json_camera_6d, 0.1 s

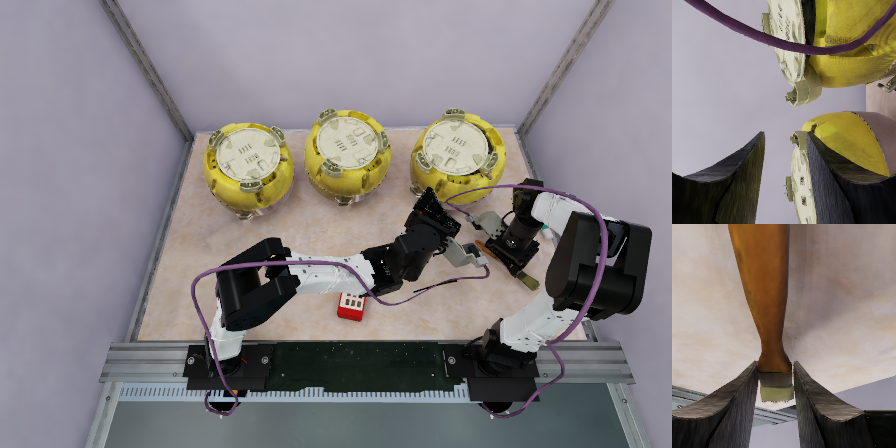R 463 116 858, 9 57 82, 75 -58 32, 24. L 208 -58 738, 55 -69 47, -8 52 85, 30. Camera 852, -4 -50 -87
{"right": {"position": [0.463, 0.116, 0.858], "rotation": [-0.655, -0.584, 0.480, 0.750, -0.579, 0.320], "gripper": 0.024}, "left": {"position": [0.208, -0.058, 0.738], "rotation": [0.831, 0.505, -0.233, -0.079, 0.522, 0.849], "gripper": 0.030}}

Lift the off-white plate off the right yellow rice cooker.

{"right": {"position": [0.462, 0.109, 0.853], "rotation": [-0.651, -0.600, 0.465, 0.755, -0.576, 0.315], "gripper": 0.000}, "left": {"position": [0.208, -0.058, 0.738], "rotation": [0.831, 0.504, -0.233, -0.079, 0.522, 0.849], "gripper": 0.030}}
